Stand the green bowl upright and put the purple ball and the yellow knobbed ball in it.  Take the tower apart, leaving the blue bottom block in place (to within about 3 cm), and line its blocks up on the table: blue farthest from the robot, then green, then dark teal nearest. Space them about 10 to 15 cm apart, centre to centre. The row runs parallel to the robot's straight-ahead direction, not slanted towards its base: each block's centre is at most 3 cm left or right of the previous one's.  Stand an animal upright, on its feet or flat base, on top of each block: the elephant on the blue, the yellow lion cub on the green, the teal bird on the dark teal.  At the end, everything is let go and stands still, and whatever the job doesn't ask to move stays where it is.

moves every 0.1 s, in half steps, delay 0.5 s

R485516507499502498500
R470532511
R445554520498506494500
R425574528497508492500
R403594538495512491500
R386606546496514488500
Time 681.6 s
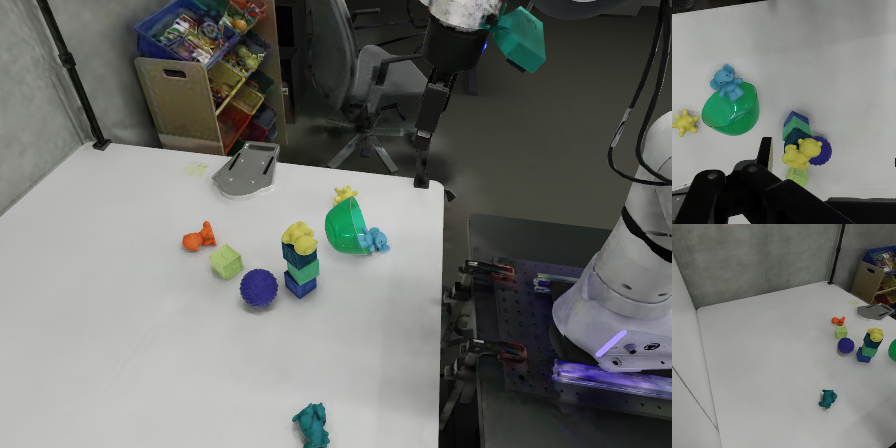C544 R533589389489599502467498406088e652510348

R376614549495514486500
R368618552495514486500
R365620554495516486500
R364620553493516488500
R364618553493516488500
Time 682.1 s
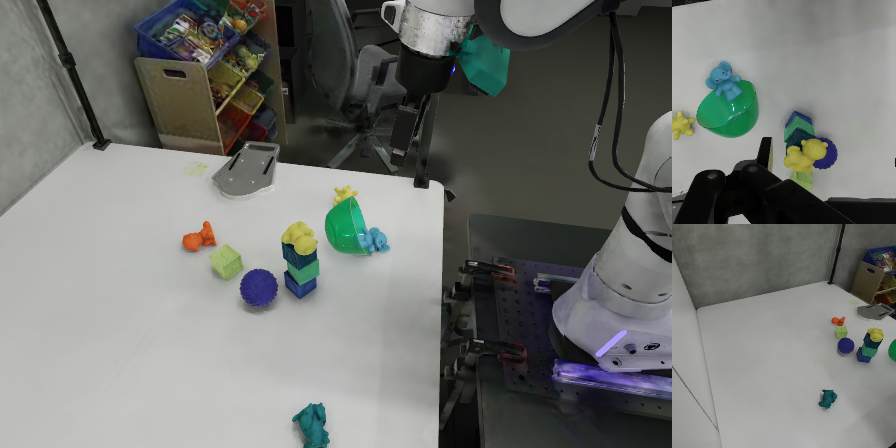C544 R523602392492600502464499407088e637505353

R365616552493516488500
R373606548494516489500
R380600545495514491500
R400580537495512494500
R418562531496512495500
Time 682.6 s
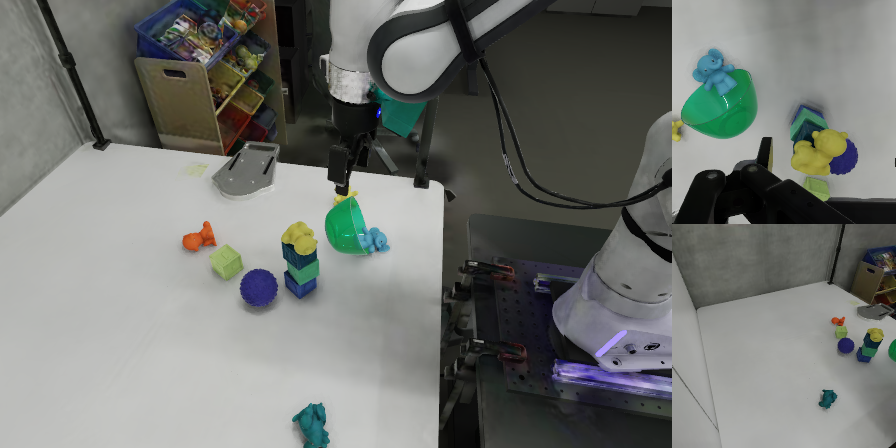C544 R505621399499600500458500409088e608503363

R434544526496510498500
R443534521496510498500
R461518515496508498500
R475508510498506497500
R485500504498506497500
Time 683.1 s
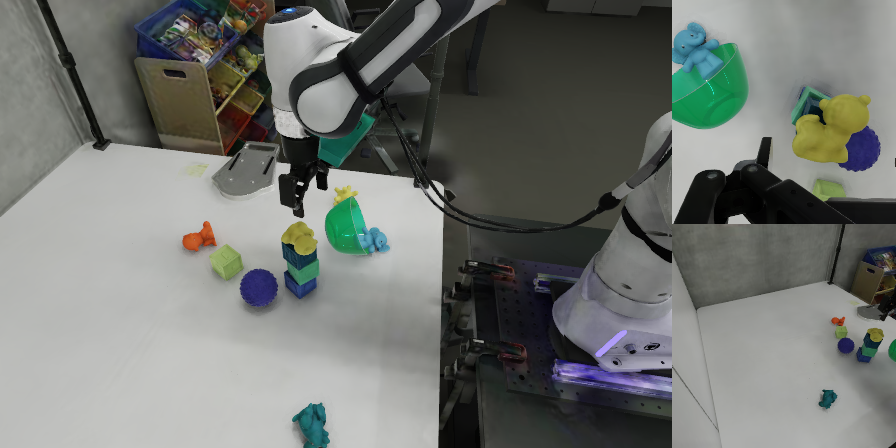C544 R487640406506600497453501412088e580512372

R491494502498506497500
R496492501
R497492500
R497494500
R497494500
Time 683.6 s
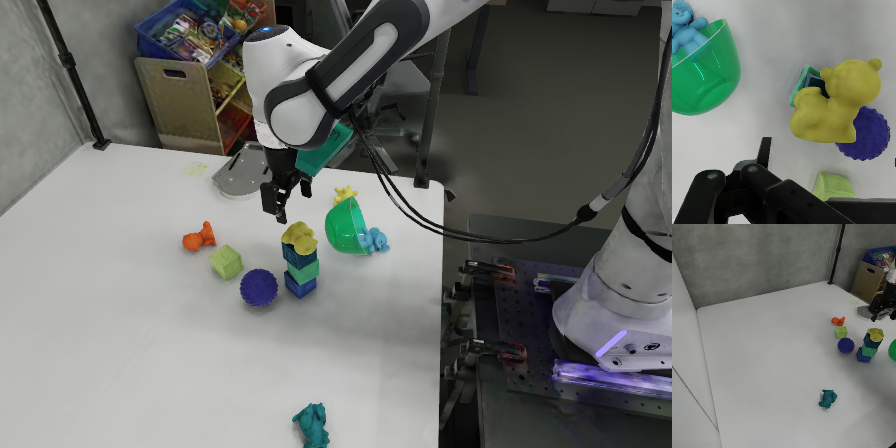C544 R480646409507600497451501413088e571519375

R499494498
R499494498
R499494498
R499494498
R499494498
R497496500
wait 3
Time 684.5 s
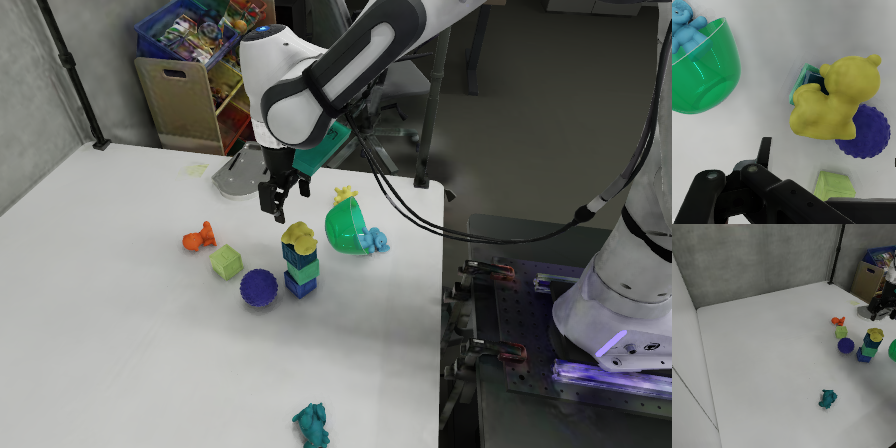C544 R479646409508600496450501413088e570519375

hold
hold
hold
hold
hold
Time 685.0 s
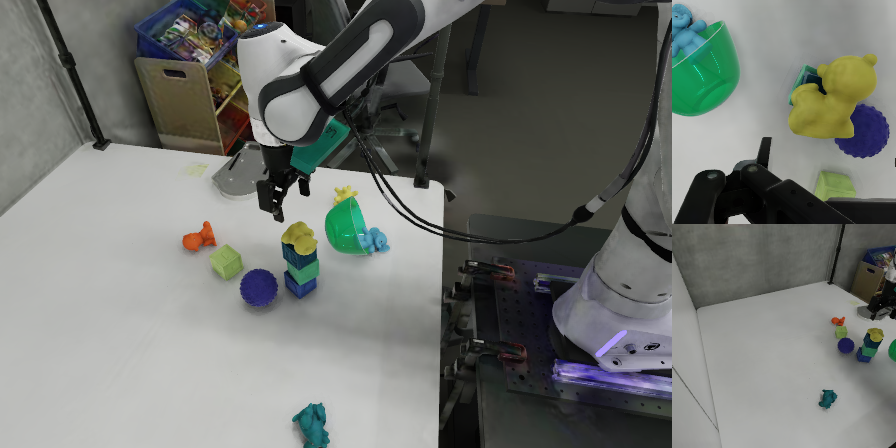C544 R479645409508600496449500414088e570519375

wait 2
R503516498499500506500
R508534497499500511500
R509558495500500513500
R514576495500500513500
R511582491500498510500
R508580491500496510500
R504564492501494507500
R502548493501494507500
R499526496501494507500
R499512496501494507500
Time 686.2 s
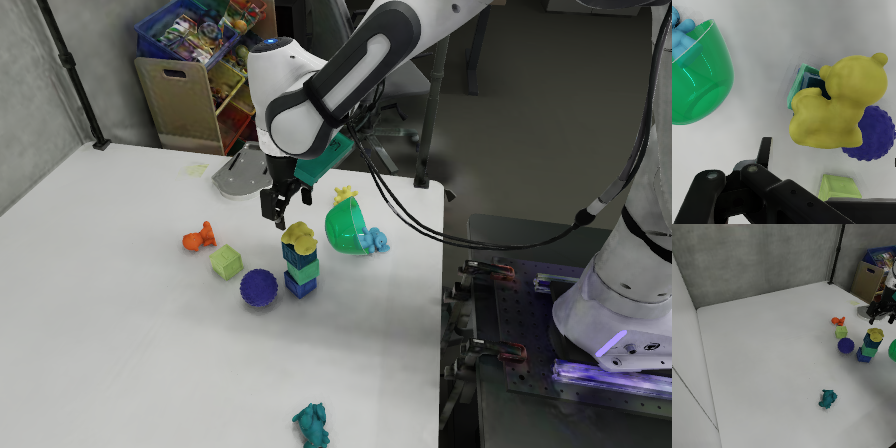C544 R479653409505600495446498416088e569521376

R499502496499494506500
R499500496499494506500
R499500496499492506500
R500500497499492506500
R500500497499494506500
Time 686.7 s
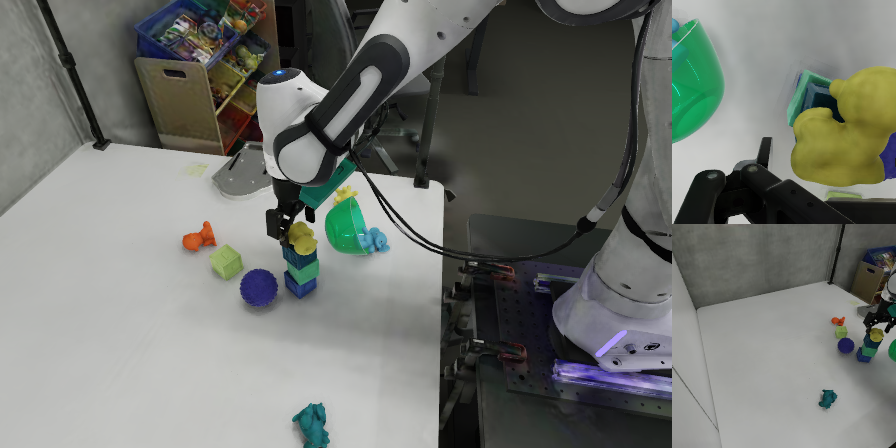C544 R480663409504600495445498416088e565525377

R500500497499494506500
R499500496499494506500
R499500496499494506500
R499500496501494504500
R499500496501492504500
R502500496501494504500
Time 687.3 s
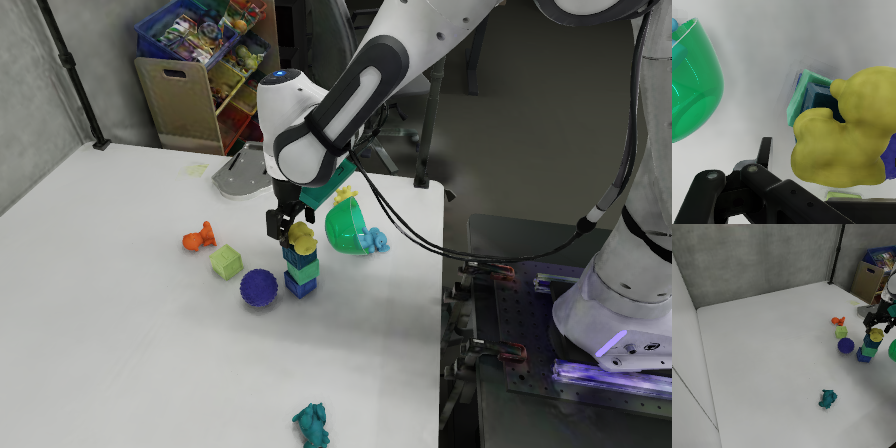C544 R480663409504600495445497416088e565525378

R500500497501494504500
R502500499501496504500
R503500498501496504500
R503500498501496504460
R503500498501496504460
R503500498501496504460
R503500498501496504460
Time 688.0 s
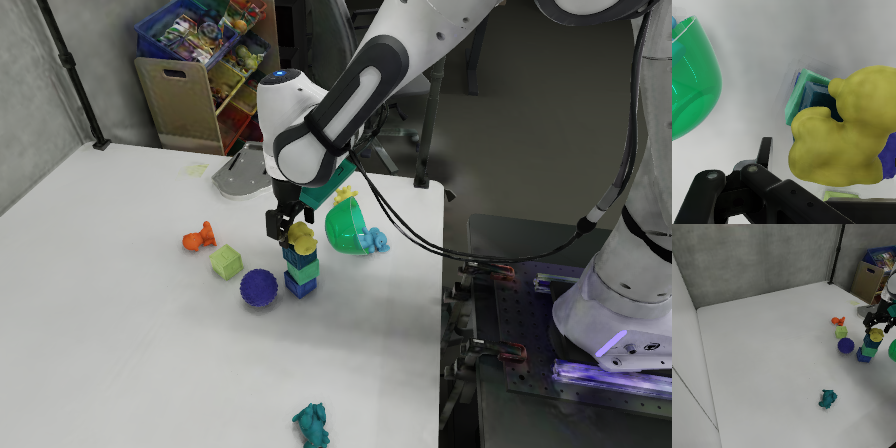C544 R480663408503600494446497416088e565525378

R505500496500496503460
R508498497501498502460
R508498497500498500460
R508496497500498500460
R508496497500498500460
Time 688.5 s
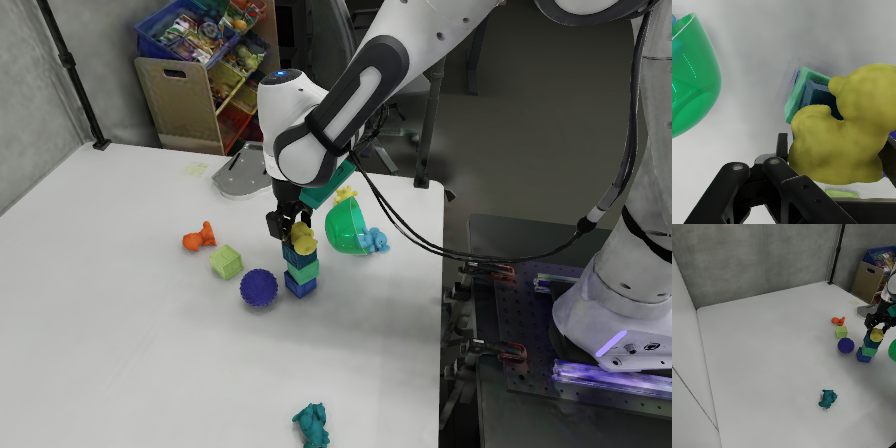C544 R479663409502600495447497415059e565525378

R508496497
R508496497
R508496497
R508496497
R508496497
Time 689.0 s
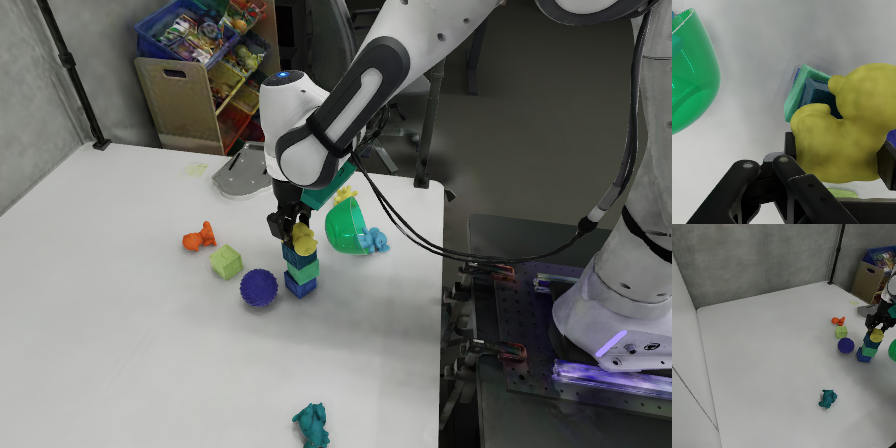C544 R479664409501600495448496415058e565525378

R506498498
R504498499
hold
hold
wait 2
R500480500
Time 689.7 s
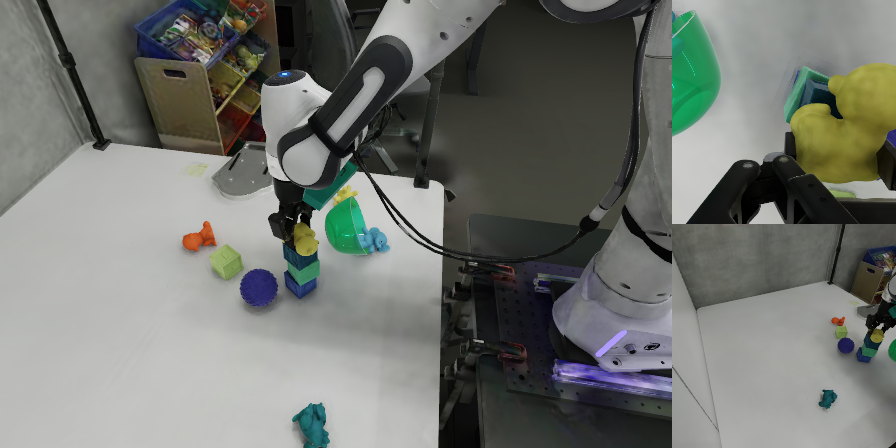C544 R480663408501600495448496414058e565524378

R500460500
R500422497500504500490
R502390493
R506404472499526498490
R508430451499546496490
R510482429499564496490
R511520416499572496490
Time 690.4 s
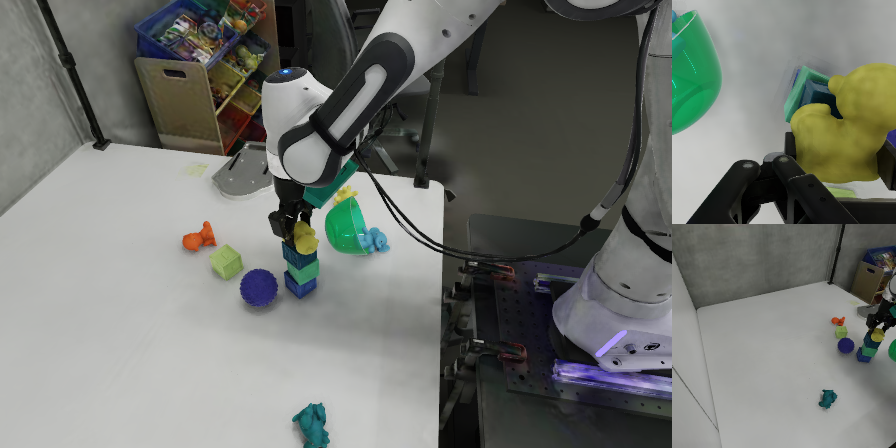C544 R480661408500600495448496414058e567522377

R509536414499578496490
R504536421503580498490
R501532426503582498490
R498530428504582499490
R495554428503582500490
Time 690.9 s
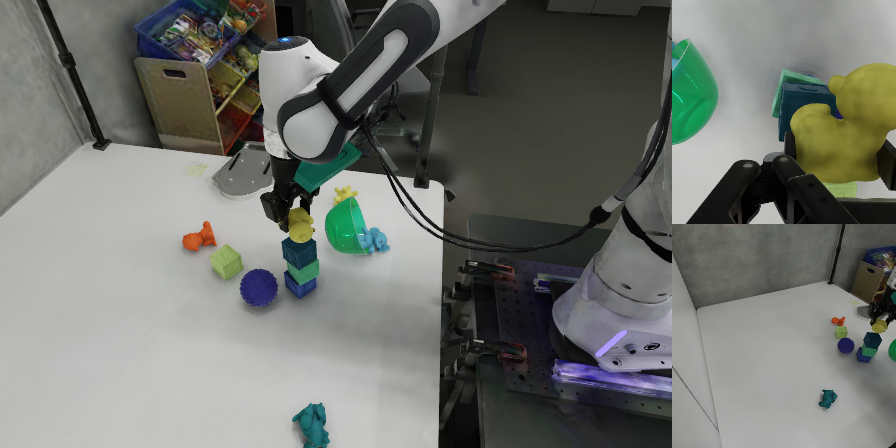C544 R480650400499600494430495429058e573517373

R496580430503582500490
R494616434503580500490
R492644438504576499490
R489656453504564499490
R485658464504552499490
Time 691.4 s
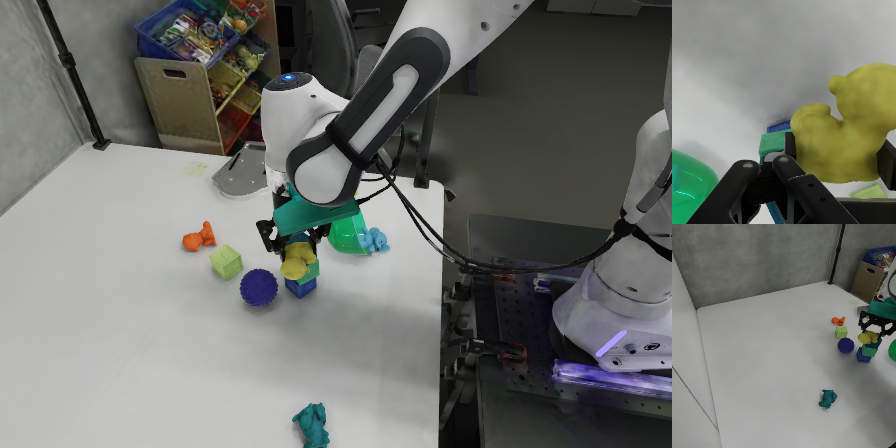C544 R482657385498600494405496469058e570518366

R481640485504534499490
R474624495504522499490
R467598500503514500490
R464578500501510502490
R465562497501506502490
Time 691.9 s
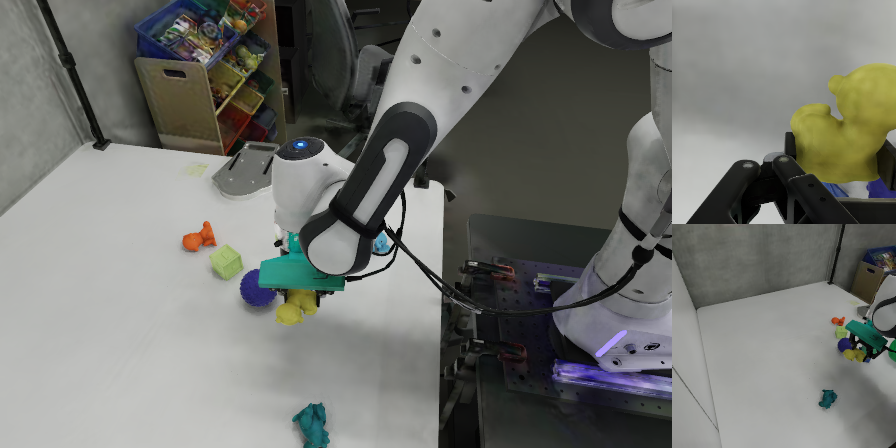C544 R484676373496600495400496508058e562524361

R466552496501506502490
R469544496
R472542496498506501490
R475534497498506501490
R475526497
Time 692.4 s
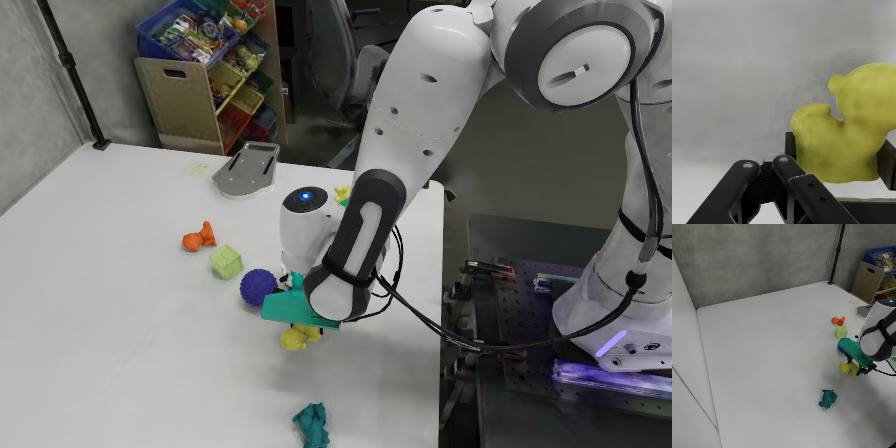C544 R485695372496600497402497517058e551537359

R476518498
R476514498
R476514498501504502531
R478514497501504502531
R478514497501504502531
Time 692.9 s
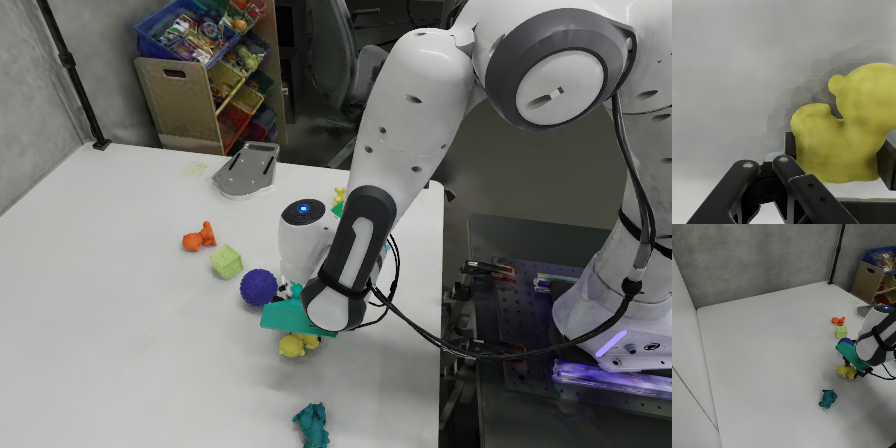C544 R484700371496600497402497518058e548541360

R478514497500504500524
R479514496500504500515
R479514496500504500507
R479514496
R480514498
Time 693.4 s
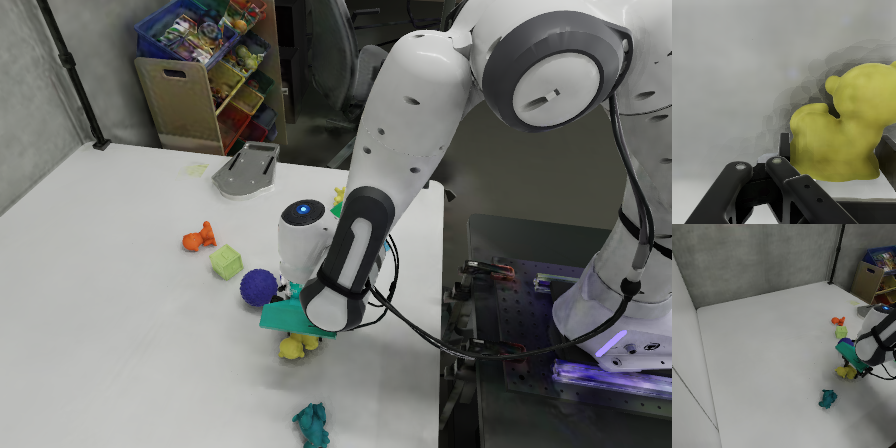C544 R484700372496600497402497518073e548542360

R480514498
R482516496
R482516496
R482514496
R482514496
R480514498
R480514498
R480514498
R480514498
R480514498
R484514495
R489512496
R495508496
R499504496
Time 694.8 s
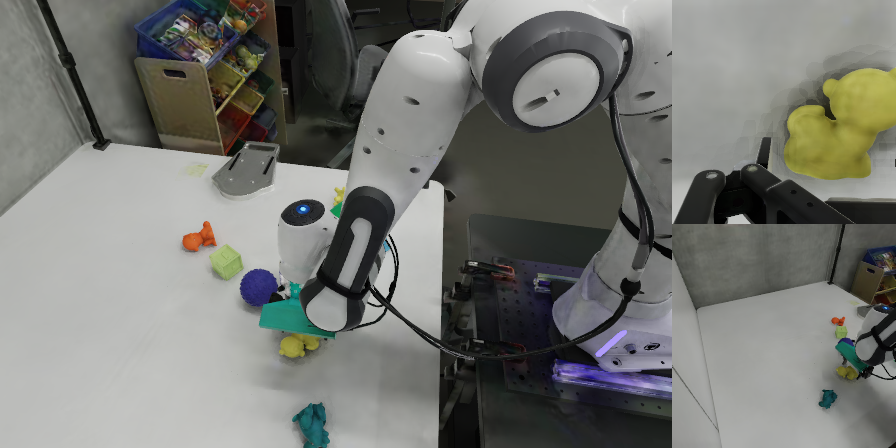C544 R483700372496600497402496518088e548542360

R499500496
R502498496
R502498496
R502498496
R502498496
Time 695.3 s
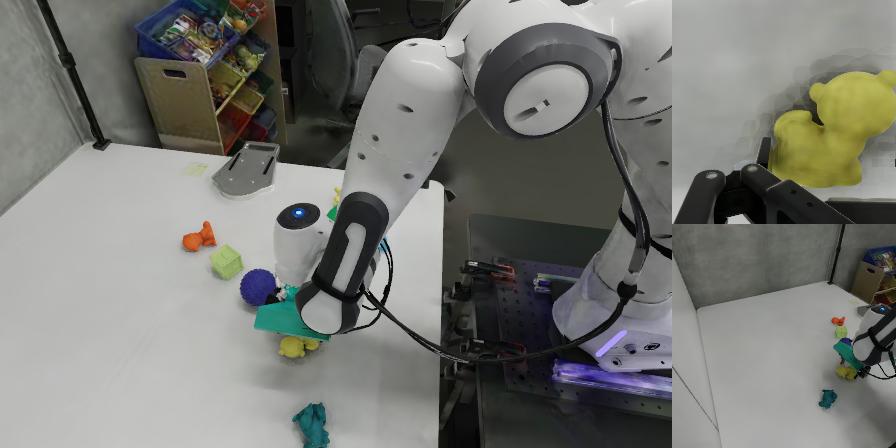C544 R481702372495600497402496519088e547544360

R502498496
R504498495
R504498495
R503498498
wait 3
R503478500
R503456500
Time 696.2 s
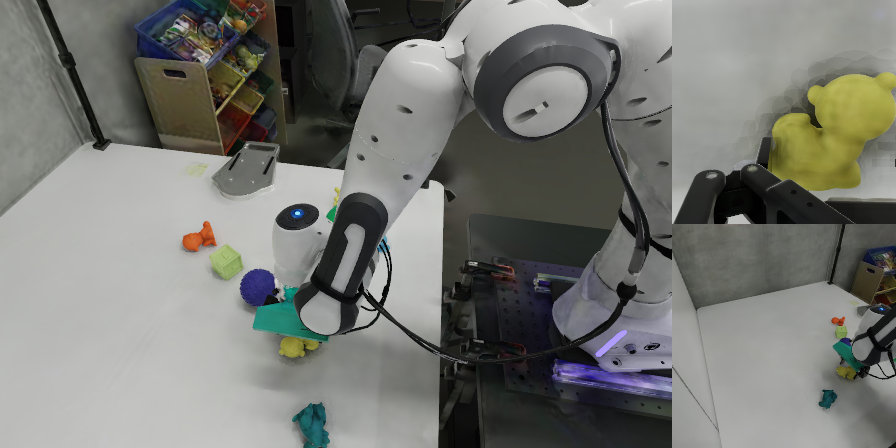C544 R481702371495600497402496520088e547544360

R507420502
R508386504
R516358508
R526342510502502499500
R532332521502508499500
R535326531503514498500
R534324547502520496500
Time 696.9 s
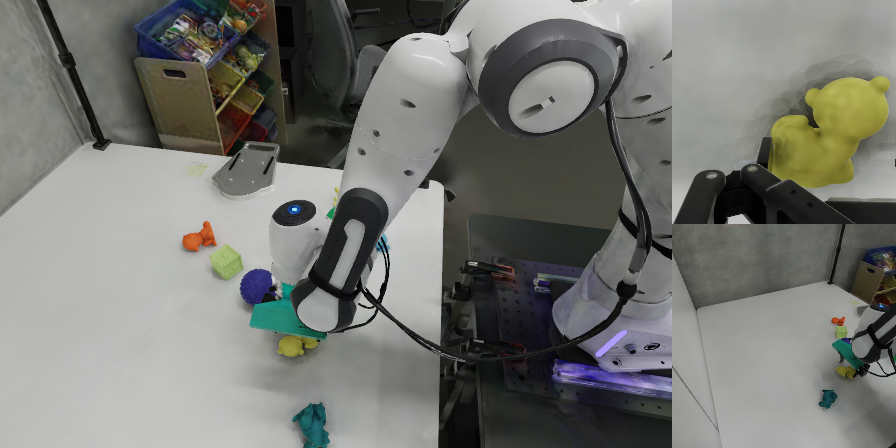C544 R479697371495600497402496520088e550540359

R533324558502526496500
R529346584504540495500
R527372606504550495500
R522428617504556495500
R513474621505556494500
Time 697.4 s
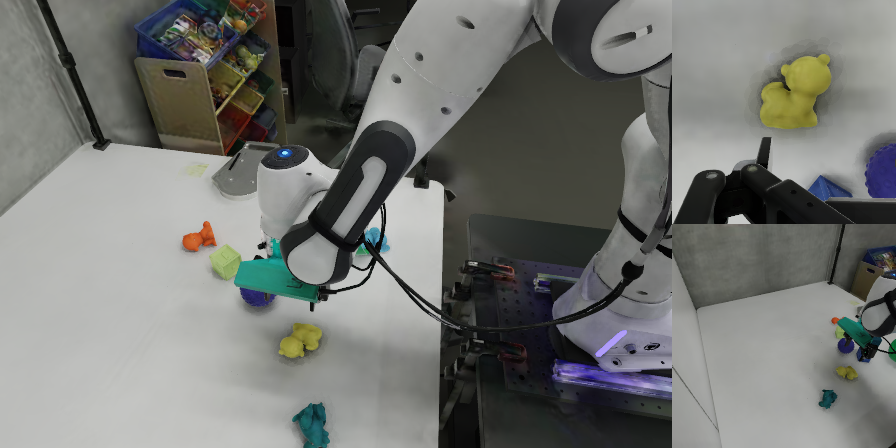C544 R478673374495600497403496525088e560526357

R508512608505550494500
R501534596504544492500
R496540574504534495500
R493536556502526496500
R493524536500516497500
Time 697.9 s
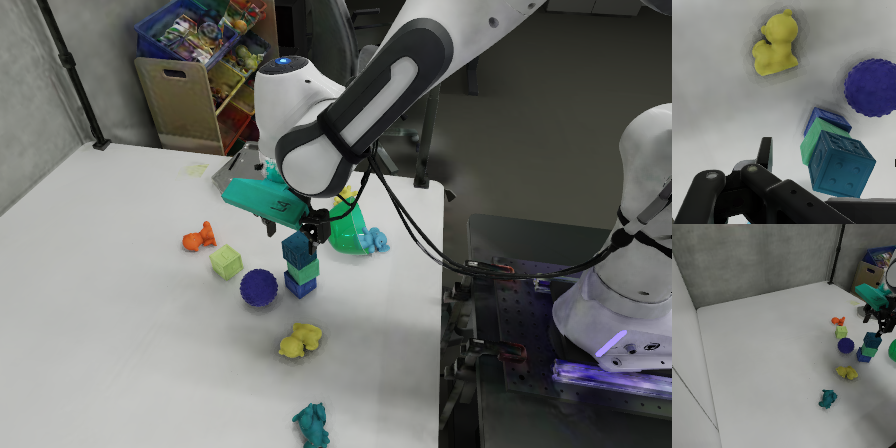C544 R480648393497600498416498554088e572516360

R492512522502508499500
R494504515
R496500511
R500500510
R500500510
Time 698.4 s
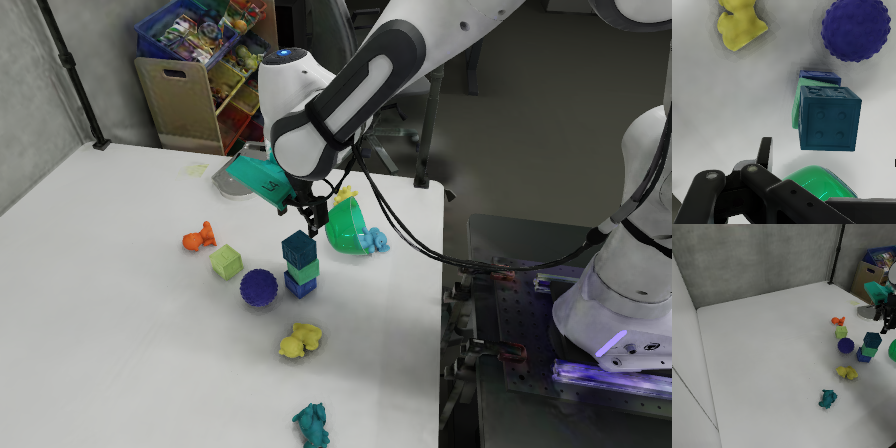C544 R481653405499600500429500571088e569518363

R502502509
R502502509
R502502509
R502502509
R502502509
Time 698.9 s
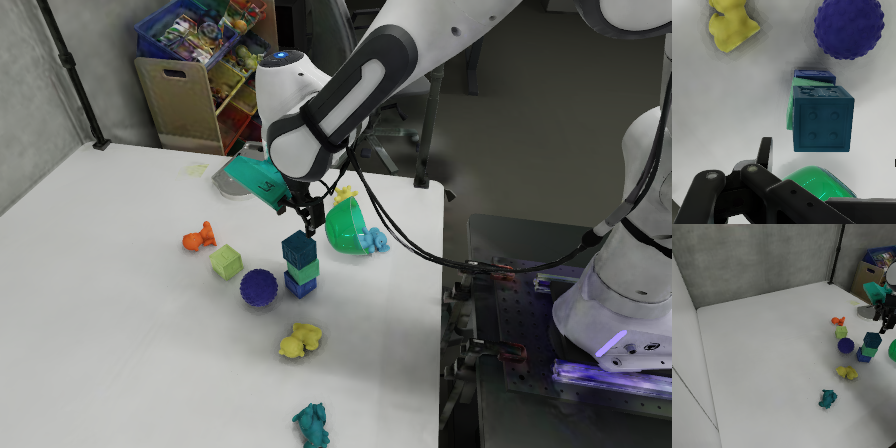C544 R480653406499600500430500572088e567520363

R502502509
R501502507
hold
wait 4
R502518499500496500500
R503536498
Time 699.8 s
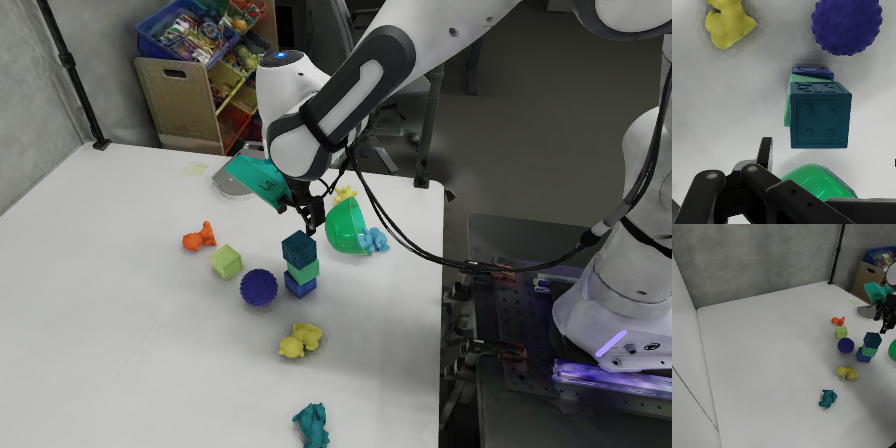C544 R480653407500600500431500572088e566520363

R503560498500494500500
R500576497498492501500
R494584499500492503500
R491584502501494504500
R488568501501494504500
R486554501501494507500
R486532501501494507500
R486516501501496507500
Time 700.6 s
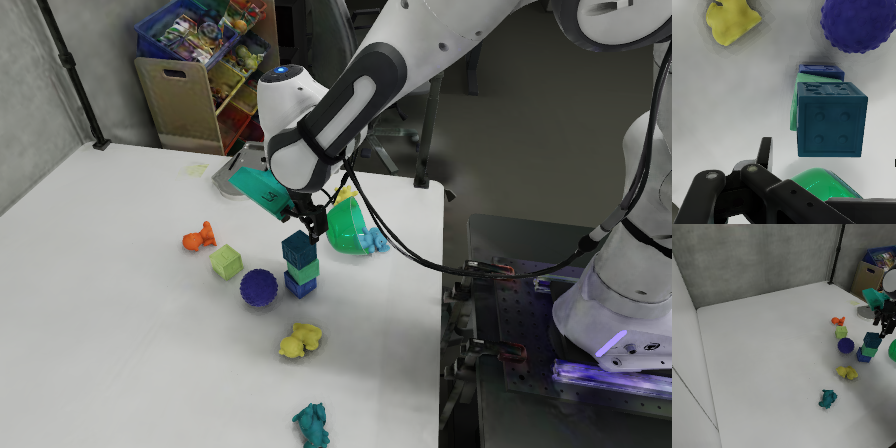C544 R482661406502600500430502572088e563523363

R488504501499496506500
R489500499499496506500
R489500499499496506500
R490500497499496506500
R493502498499496506500
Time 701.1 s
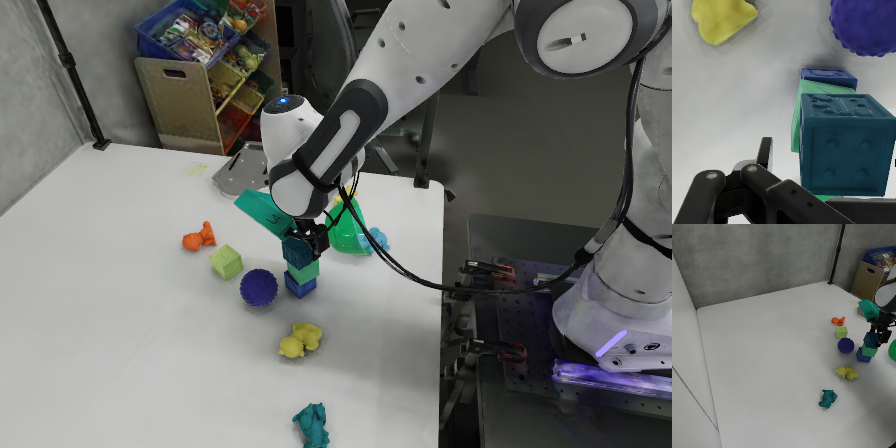C544 R482672407503600501430502571088e558529364

R493502498499496506500
R495502496499496506500
R495502496499496506500
R495502496499496506500
R495502496499496506500
R495502496499496506500
R496502498498496504500
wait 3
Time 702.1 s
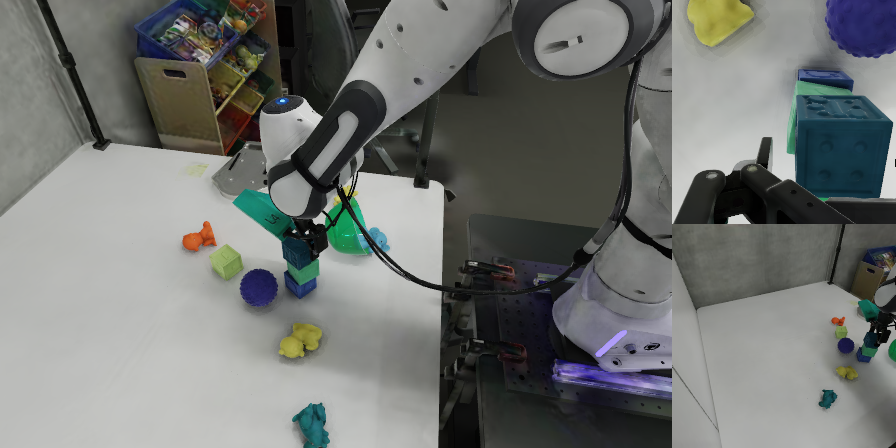C544 R481672407502600501430501571088e557529364

hold
hold
hold
hold
hold
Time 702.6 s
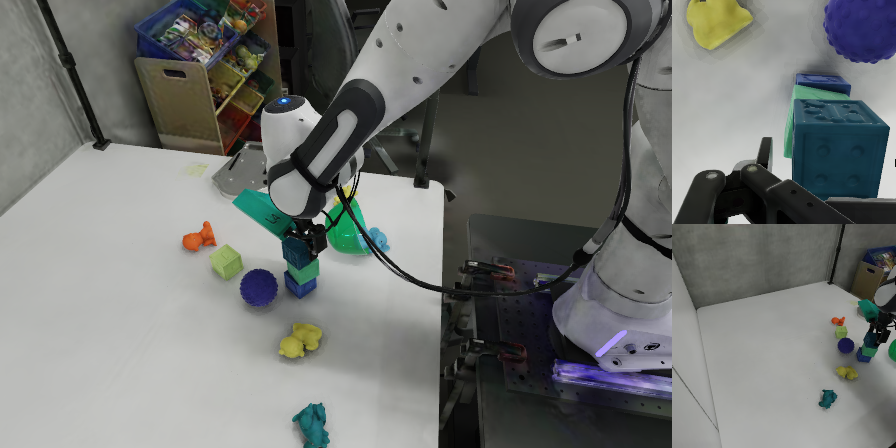C544 R480672407500600500429500570088e557529365

R503500500500500500460
R502498499500500500460
R502498499500500500460
R502498499500500500460
R502498499500500500460
R502498499500500500460
R502498499500500500460
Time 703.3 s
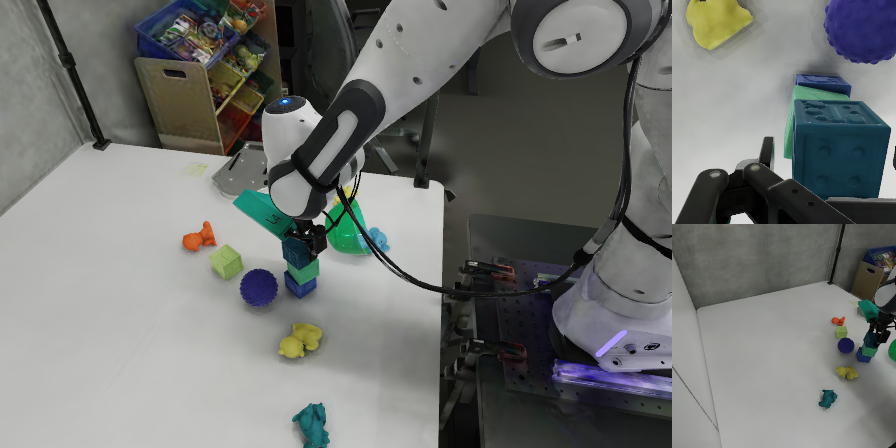C544 R480672407500600500428500570077e557529365

R502498499500500500460
R502498499500500500460
R502498499500500500460
hold
hold
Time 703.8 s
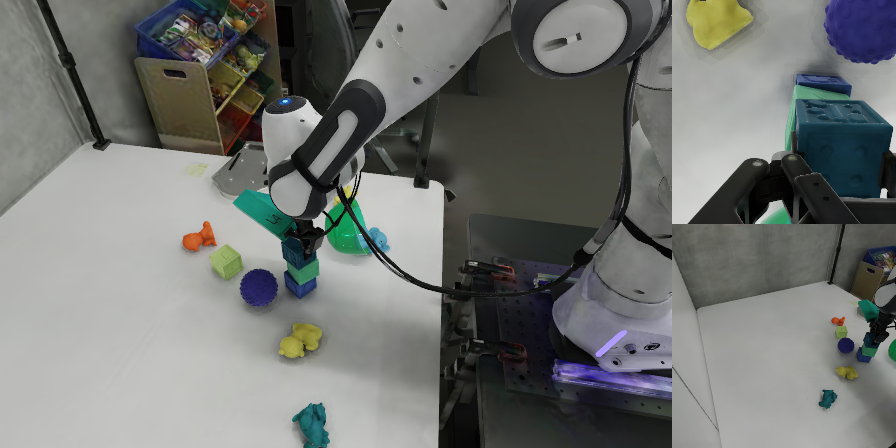C544 R480672407500600500428500570048e557529365

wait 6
R500480500
R500462500
R502426499
R507394499
R549402492500488497490
R590420486502478496490
R634472477502468496490
R659514473502460496490
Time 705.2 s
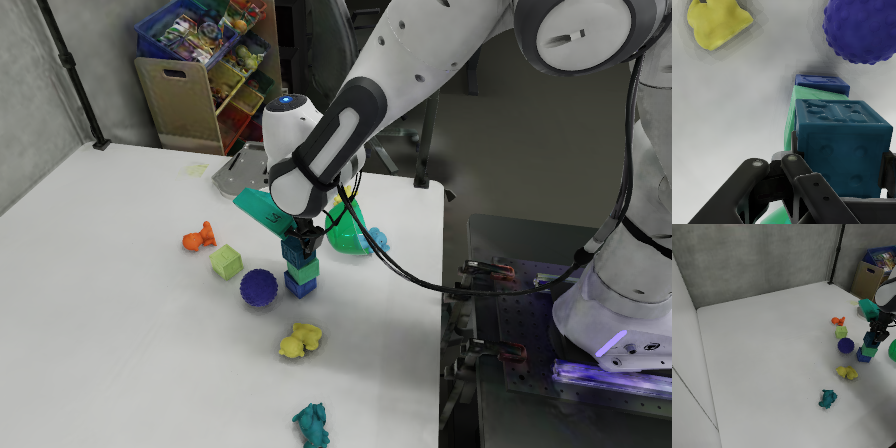C544 R480670407499600500428500570048e559528365

R667542474503456498490
R667554474503454498490
R660554474503454500490
R654552474501454502490
R648550476501456502490
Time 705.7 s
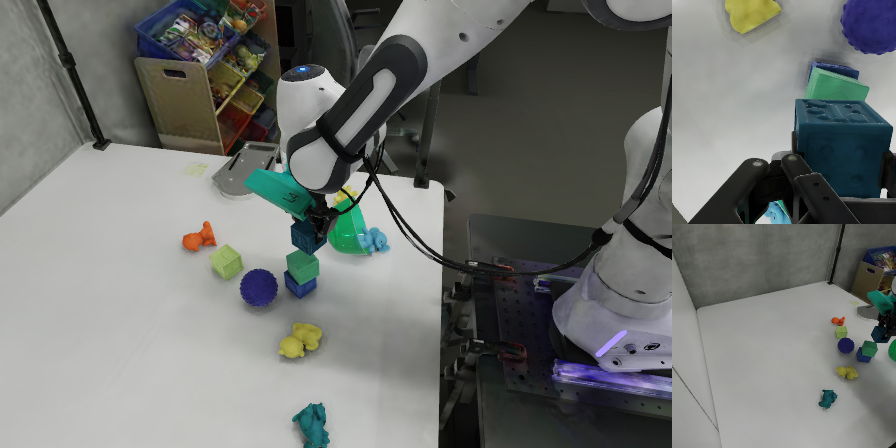C544 R489659405498600499421499562048e569518364

R644552477500458503490
R615564482500466503490
R589578487500472503490
R548586496500482503490
R517596502500490500490
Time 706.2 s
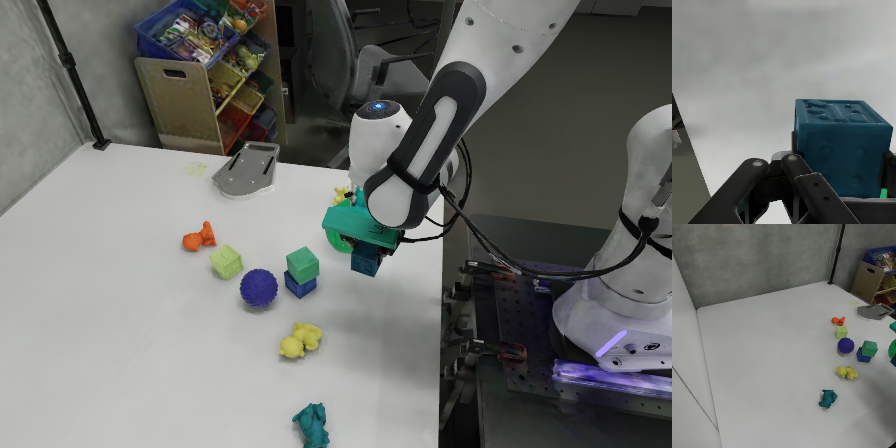C544 R523673399500600500406500535048e576514367

R496590505
R484580505
R476568506
R475558507
R478552507
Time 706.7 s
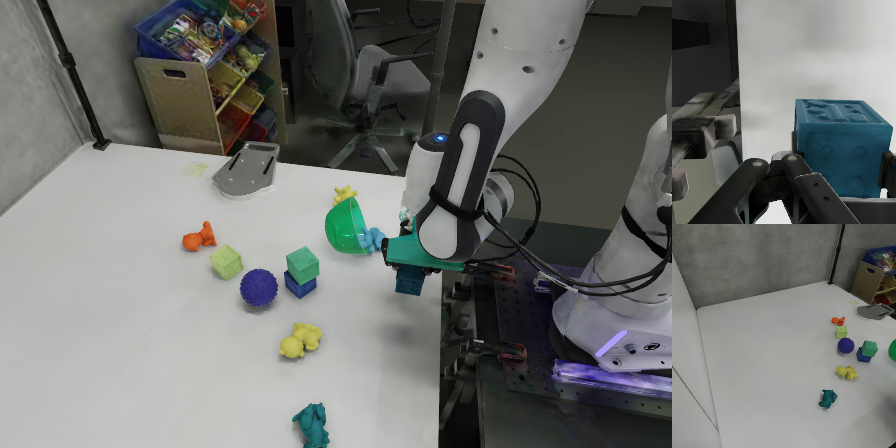C544 R541684396499600501402498518048e573517375

R479548509
R481540508
R481530508
R479524506
R481520505
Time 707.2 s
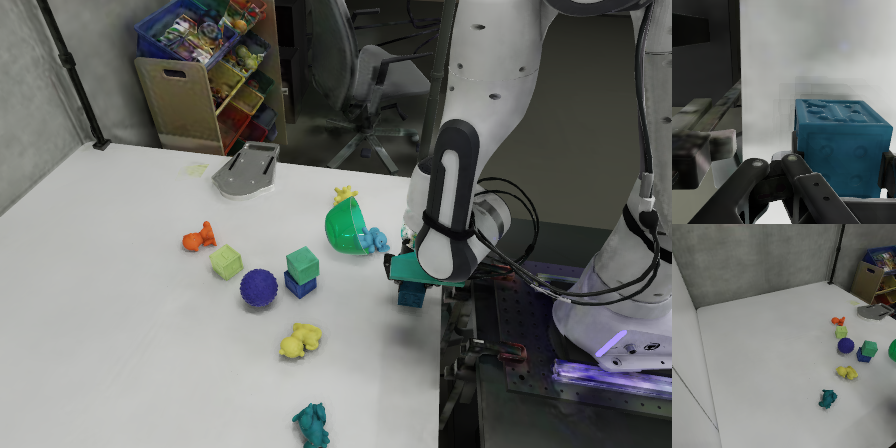C544 R542693395499600501401499517048e565525381

R481518505498502501540
R482516506498502501540
R482516506497502500540
R484518505497502500533
R484518505497502500524
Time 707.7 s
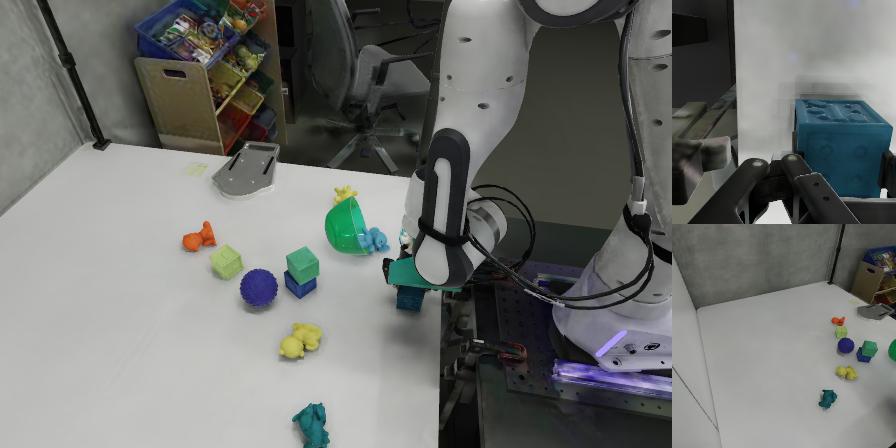C544 R542696395500600501401499517048e563528383

R485518507497502500516
R485518507497502500507
R485518507
R484518505
R485518504
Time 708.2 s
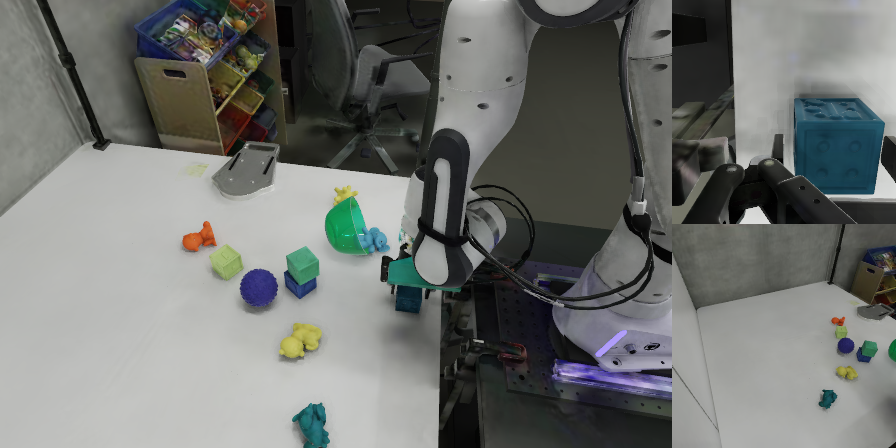C544 R541696395499600501401499517081e563528383

R487516503
R488514501
R491512502
R491512502
R491512502
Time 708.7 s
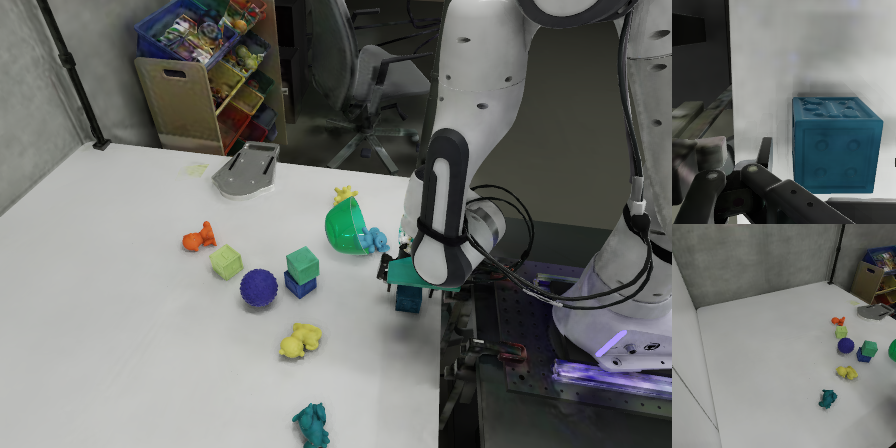C544 R541696396499600501401499517088e563529383

R491512502
R490512500
R490512500
R493510501
R494508499
R494508499
R494508499
R494508499
R494506499
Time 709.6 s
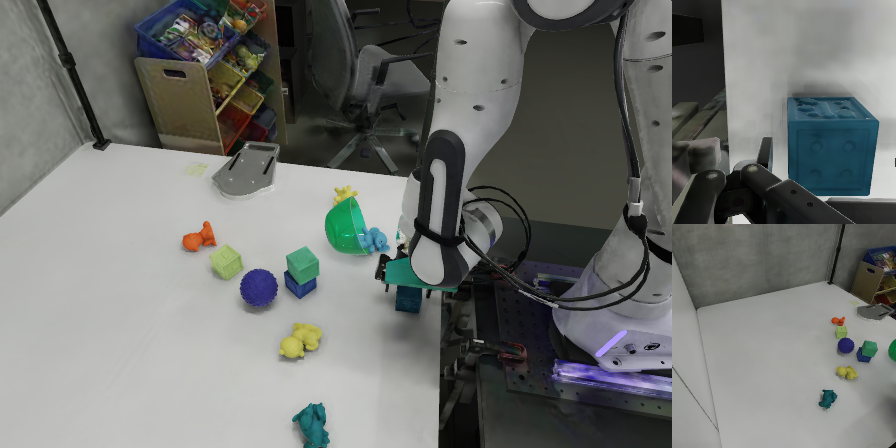C544 R540697396499600501402499517088e562529384

R494506499
R497506500
R499506498
R499504498
R499504498
R497504500
R497504500
R497504500
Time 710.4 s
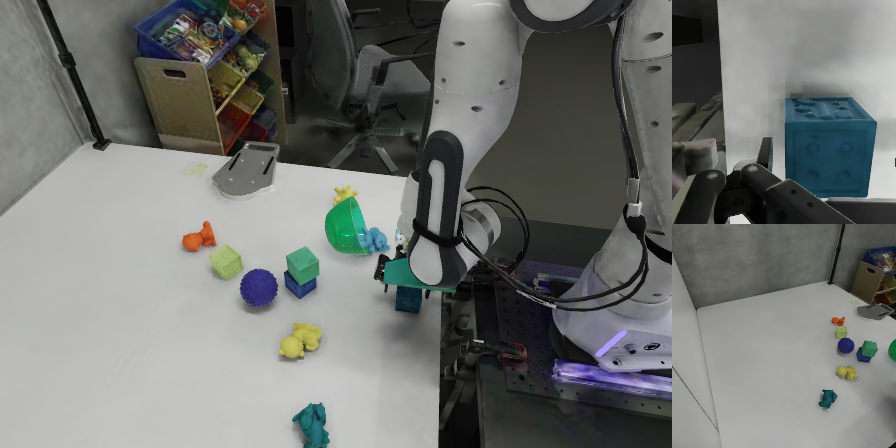C544 R540698396499600501402499518088e562530384

R499504498
R499504498
R499504498
R499504498
R499502498
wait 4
R499482498
R499462498
R500426500
R500392500
R479370506501490502500
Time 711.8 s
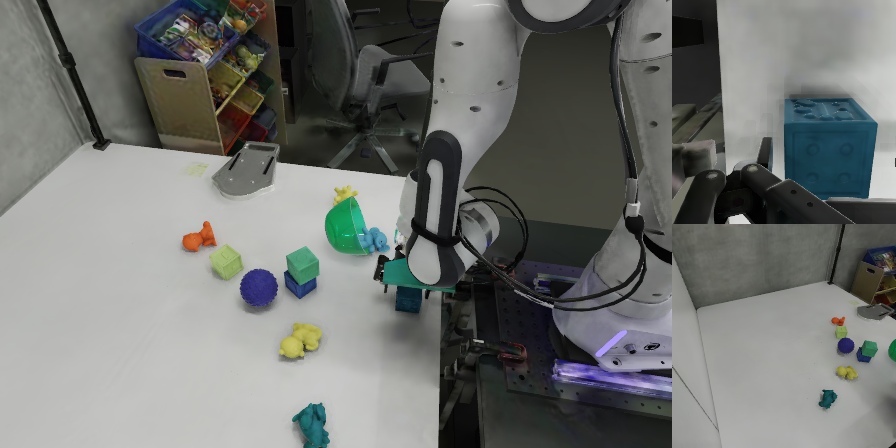C544 R540698396499600500402499518088e562530384

R461360505503480500500
R418382505501464502500
R387406507501450502500
R361434514501442502500
R351452527503438500500
